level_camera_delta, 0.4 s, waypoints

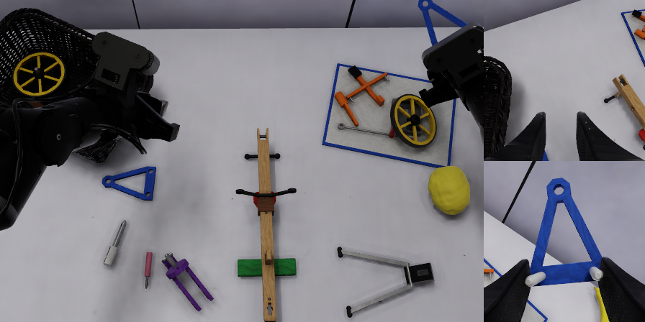R 309 720 503, -6 39 92, 79 -54 29, 49. L -124 713 399, 33 76 57, 89 -6 -45, 22. Camera 931, 0 92 40, 100 0 0

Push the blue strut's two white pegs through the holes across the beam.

R420455483526455469457 L586437441499559490499
